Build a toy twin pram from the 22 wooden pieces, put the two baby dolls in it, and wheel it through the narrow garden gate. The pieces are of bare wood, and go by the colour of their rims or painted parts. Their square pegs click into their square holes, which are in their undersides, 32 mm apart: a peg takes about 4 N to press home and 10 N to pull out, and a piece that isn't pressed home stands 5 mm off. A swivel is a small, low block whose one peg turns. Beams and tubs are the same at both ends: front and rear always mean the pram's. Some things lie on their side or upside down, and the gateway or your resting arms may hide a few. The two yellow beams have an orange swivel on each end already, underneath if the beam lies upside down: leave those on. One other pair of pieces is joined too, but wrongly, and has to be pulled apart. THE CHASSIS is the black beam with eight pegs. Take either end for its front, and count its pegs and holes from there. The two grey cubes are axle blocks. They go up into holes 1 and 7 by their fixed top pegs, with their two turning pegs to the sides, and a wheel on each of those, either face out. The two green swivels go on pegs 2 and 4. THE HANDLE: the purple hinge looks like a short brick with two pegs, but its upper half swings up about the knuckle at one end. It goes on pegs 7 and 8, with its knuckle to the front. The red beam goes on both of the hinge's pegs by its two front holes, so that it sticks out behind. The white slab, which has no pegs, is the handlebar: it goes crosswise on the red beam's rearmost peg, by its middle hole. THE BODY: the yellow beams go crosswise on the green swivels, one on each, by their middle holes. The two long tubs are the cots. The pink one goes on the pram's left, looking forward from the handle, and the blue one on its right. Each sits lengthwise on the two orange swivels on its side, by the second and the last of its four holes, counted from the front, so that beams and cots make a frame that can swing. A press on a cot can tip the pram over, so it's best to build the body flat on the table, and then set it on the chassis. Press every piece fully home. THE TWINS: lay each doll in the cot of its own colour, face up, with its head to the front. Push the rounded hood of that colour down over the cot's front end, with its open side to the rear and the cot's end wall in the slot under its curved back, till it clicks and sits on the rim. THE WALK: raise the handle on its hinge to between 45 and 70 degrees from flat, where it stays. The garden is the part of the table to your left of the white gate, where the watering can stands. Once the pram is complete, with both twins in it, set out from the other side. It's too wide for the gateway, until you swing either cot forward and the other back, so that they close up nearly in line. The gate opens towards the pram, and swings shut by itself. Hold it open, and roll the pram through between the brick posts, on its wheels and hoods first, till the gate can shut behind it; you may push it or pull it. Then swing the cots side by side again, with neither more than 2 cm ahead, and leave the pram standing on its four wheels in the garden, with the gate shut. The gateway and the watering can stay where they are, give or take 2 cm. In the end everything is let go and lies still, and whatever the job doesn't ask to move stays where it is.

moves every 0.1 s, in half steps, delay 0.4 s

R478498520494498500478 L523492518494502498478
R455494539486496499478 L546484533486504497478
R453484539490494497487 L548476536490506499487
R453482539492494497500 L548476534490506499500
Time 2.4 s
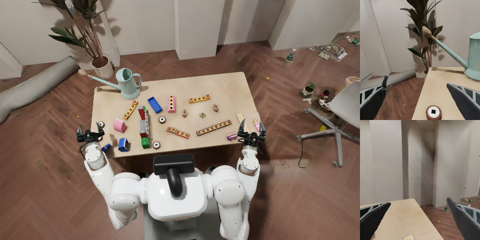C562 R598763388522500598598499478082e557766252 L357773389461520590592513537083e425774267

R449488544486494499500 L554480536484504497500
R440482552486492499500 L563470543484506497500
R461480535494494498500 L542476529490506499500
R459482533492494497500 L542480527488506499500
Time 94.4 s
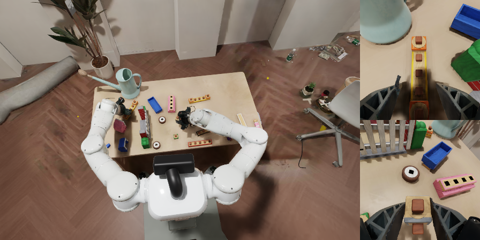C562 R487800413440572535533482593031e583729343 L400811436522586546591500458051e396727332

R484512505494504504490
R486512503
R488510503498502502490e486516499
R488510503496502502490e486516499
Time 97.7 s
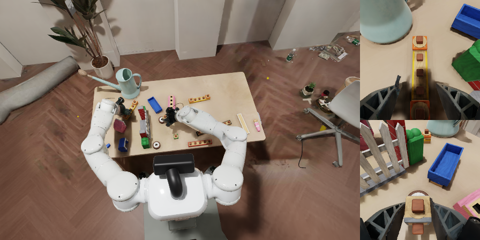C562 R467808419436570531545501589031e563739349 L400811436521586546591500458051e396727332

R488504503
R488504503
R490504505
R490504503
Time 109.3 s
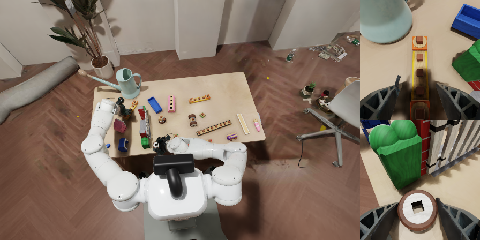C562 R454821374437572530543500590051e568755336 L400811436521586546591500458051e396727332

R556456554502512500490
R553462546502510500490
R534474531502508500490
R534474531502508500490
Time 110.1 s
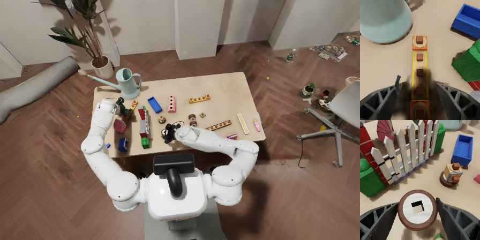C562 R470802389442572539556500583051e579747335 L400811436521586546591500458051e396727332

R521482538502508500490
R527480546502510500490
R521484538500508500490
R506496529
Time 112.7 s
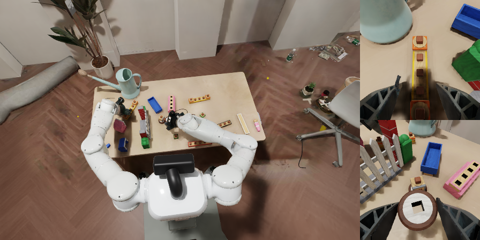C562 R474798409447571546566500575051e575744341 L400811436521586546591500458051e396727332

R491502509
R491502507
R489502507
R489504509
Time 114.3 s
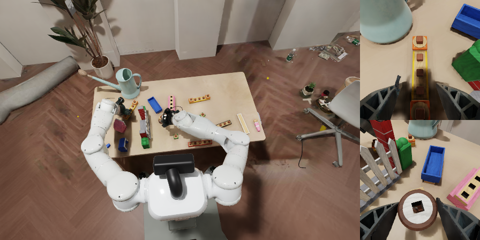C562 R467801416447571546566500575051e566744346 L400811436521586546591500458051e396727332

R489504507
R489502507
R489502509
R491502507
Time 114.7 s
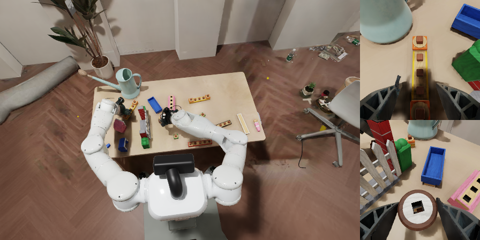C562 R465802417447571546566500575051e564744347 L400811436521586546591500458051e396727332

R491502507
R489504509
R489502507
R489502507
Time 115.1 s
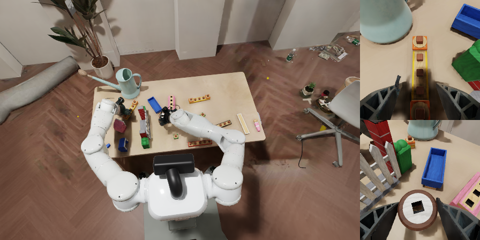C562 R464802419447571546566500575051e562744347 L400811436521586546591500458051e396727332

R489504509
R491504507
R496502504
R498502502
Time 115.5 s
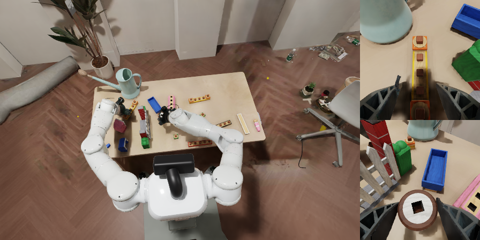C562 R462803420447571546566500575051e560744348 L400811436521586546591500458051e396727332

hold
R500504500
hold
R500504498
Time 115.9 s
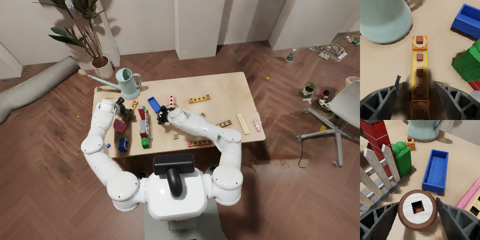C562 R461804421447571546566500575051e558744349 L400811436521586546591500458051e396727332

R500506498
R500506498
R500506500
R498504500
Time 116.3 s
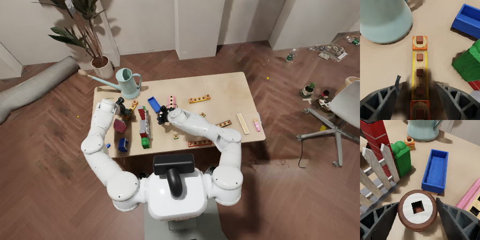C562 R461804422447571547566500575051e558744349 L400811436521586546591500458051e396727332

R500504498
R500504498
R500506498
R500506498
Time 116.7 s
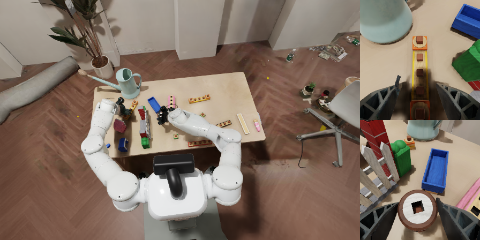C562 R461805422447571547566500575051e557744349 L400811436521586546591500458051e396727332

R500508500
R500506500
R500504498
hold
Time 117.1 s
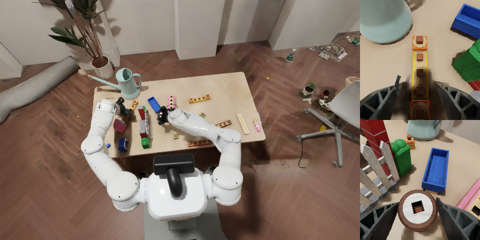C562 R461806422447571547566500575051e557744349 L400811436521586546591500458051e396727332

hold
hold
hold
R500502500498498500490
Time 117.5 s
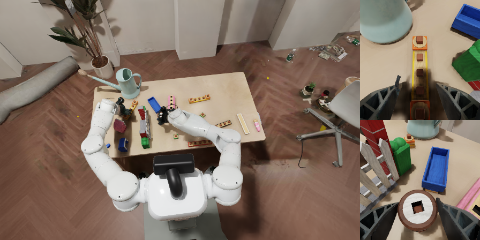C562 R461806422447571546566500575051e557744348 L400811436521586546591500458051e396727332

R500504498
R502506500
R502508496
R502510496
R502512496
R502514496
R502514496
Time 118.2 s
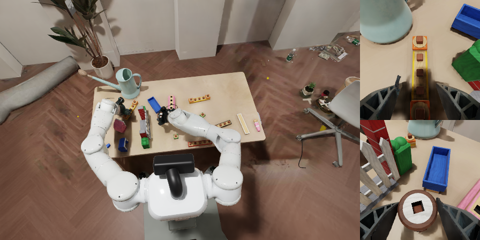C562 R460807421447571546565500576051e557744349 L400811436521586546591500458051e396727332

R502514494
R502514494
R503516492
R505516490
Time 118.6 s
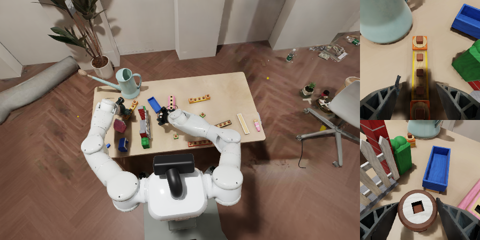C562 R460808422447571546565500576051e557744348 L400811436521586546591500458051e396727332

R505518490
R500500500500500500490
hold
hold
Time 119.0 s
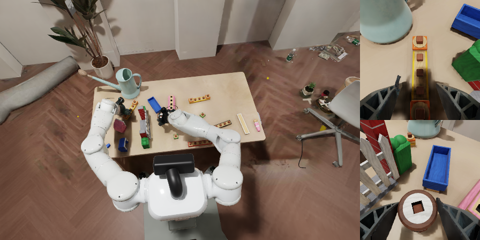C562 R460808421446570547565500576051e557745348 L400811436521586546591500458051e396727332

hold
R502496496509490491490
R505490492519480481490
R507486492522476478490
R505484492522474480490
R502480494524474480490
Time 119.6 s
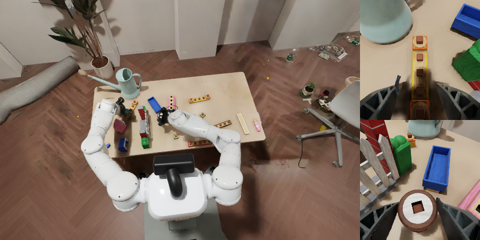C562 R460808421447570547564497577051e557744349 L400811436521586546591500458051e396727332

R504482494524476478490
R505482492522476478490
R503482490522474478490
R505482490522474478490
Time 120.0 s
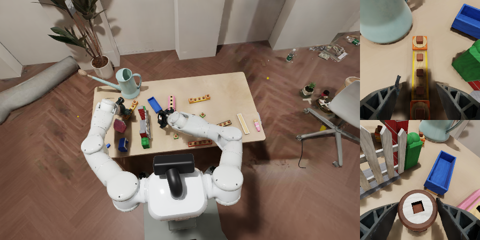C562 R461806419449571549549477584051e559740350 L400811436521586546591500458051e396727332

R505484490522474478490
R507488490520476477490
R507490488520476477490
R507490486522474478490
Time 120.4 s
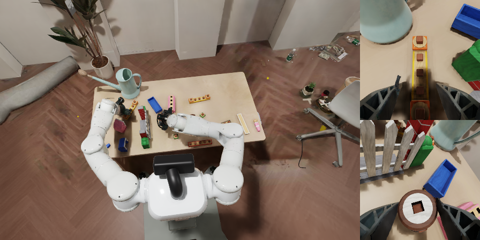C562 R462803417452571552526455586051e560733353 L400811436521586546591500458051e396727332

R507492486520474475490
R507494486520476475490
R505492486520476475490e497476508
R503498482520474475490e496476506
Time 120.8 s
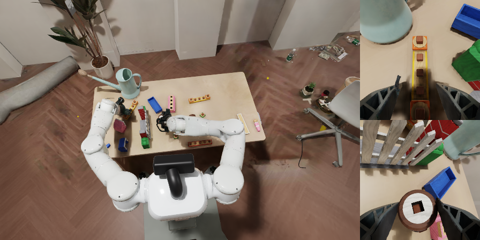C562 R463802415455571554502440580051e560727355 L400811436521586546591500458051e396727332

R503500482518474477490
R505502482518474475490
R503500486520474475490
R503502486518476473490
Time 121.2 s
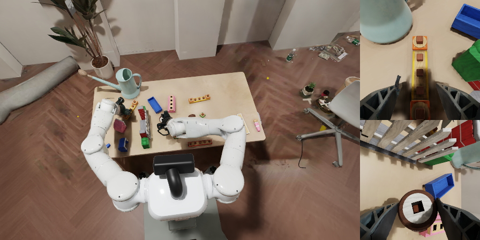C562 R465801412458571557478431569051e560721357 L400811436521586546591500458051e396727332

R503504486518476473490
R501504488518474475490
R503508488518474473490
R503510488518474473490
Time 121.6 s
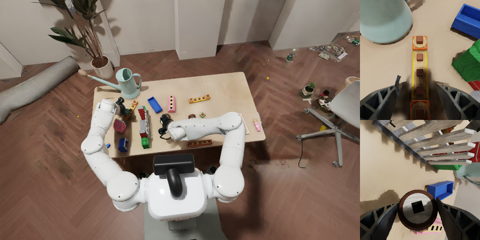C562 R467803409461571559454430554051e557716359 L400811436521586546591500458051e396727332

R501510488516474473490
R503512490516476473490
R500510494518474473490
R501514492516474471490
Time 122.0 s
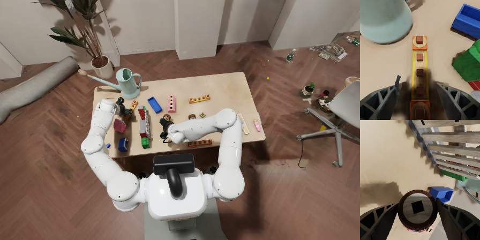C562 R468804407463570561433434535051e551710360 L400811436521586546591500458051e396727332

R500514494516476471490
R498512498516476473490
R500512500516476473490
R500514502516476471490
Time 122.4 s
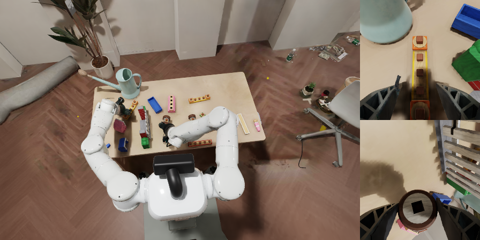C562 R468807405465570563419444518051e544706361 L400811436521586546591500458051e396727332

R498514502516474471490
R498514502511482481490
R500514504507492490490
R500514504e498516502
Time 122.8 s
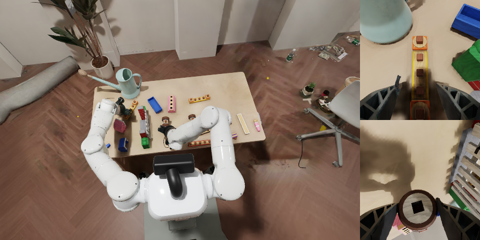C562 R469810404468570564408460498051e535702360 L400811436521586546591500458051e396727332

R500514502502498496490e502516502
R500516500
R500514502500498496490
R500508500
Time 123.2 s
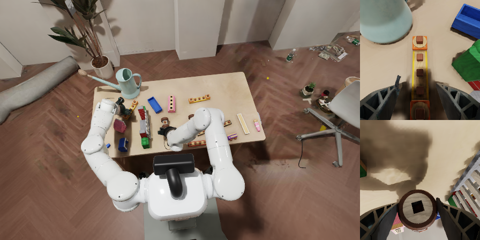C562 R468813405469569566405472485051e528702359 L400811436521586546591500458051e396727332

hold
hold
hold
R502502502502502502490
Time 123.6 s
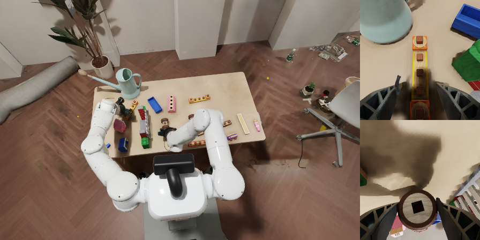C562 R468816404470569566405474484051e528704359 L400811436521586546591500458051e396727332

R502506504
R502508502
R502506504
R500504502
hold
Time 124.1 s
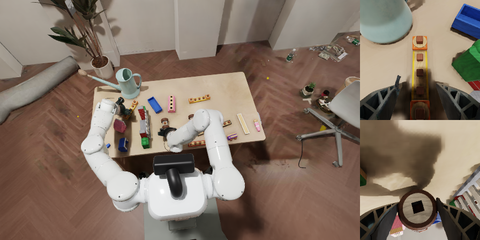C562 R468816405470568566405473484051e527705359 L400811436521586546591500458051e396727332

hold
hold
hold
hold
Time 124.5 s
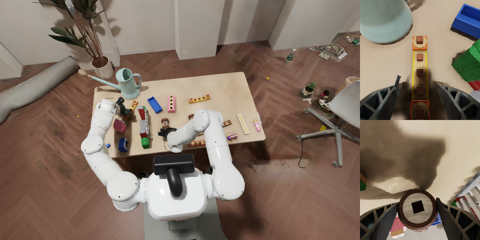C562 R469817405470568567405473484051e527706359 L400811436521586546591500458051e396727332

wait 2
R500500500502502500490
R500502500
R500504498
hold
R502502500
R502504500
hold
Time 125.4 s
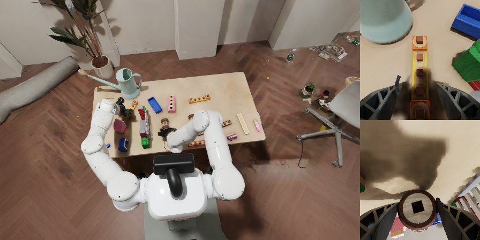C562 R468817405470568567405473485051e527707359 L400811436521586546591500458051e396727332

hold
R500500500
hold
hold
hold
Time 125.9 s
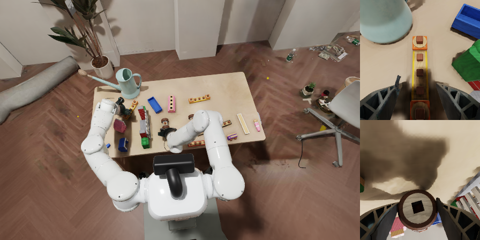C562 R468818405470567568405473485051e527707359 L400811436521586546591500458051e396727332

R500500500500500500516
R500500500500500500516
R500500500500500500514
hold
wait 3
